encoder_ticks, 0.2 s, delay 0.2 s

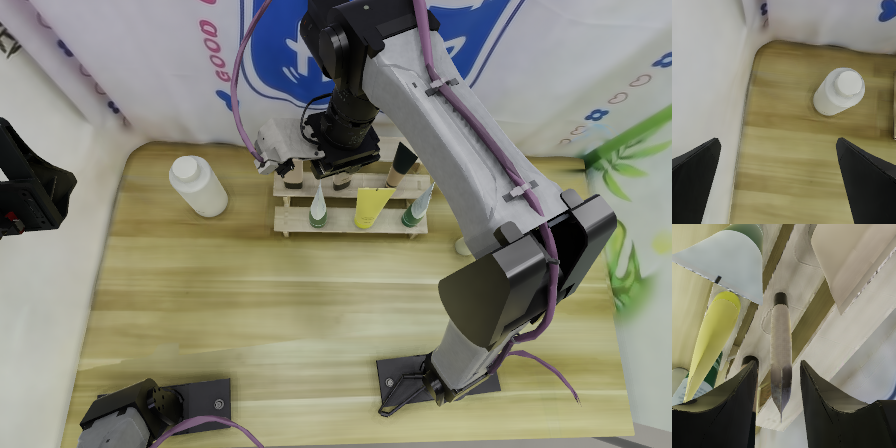R joints 21 112 110 -87 -12 -88, 343 -94 178, -5 20 -98, 94 33 2, 32. L joints 15 58 76 -52 14 9, 275 271 315, 83 -1 -55, -1 -100 1, 87. Camera 85 -20 663, 31 -9 -95, -11 -99 6
2290,3318,3301,1059,1911,1047,32,2224,2713,2908,1459,2204,2145,87

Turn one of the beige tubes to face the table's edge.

2289,3324,3299,1056,1914,1046,26,2224,2713,2908,1459,2204,2145,87
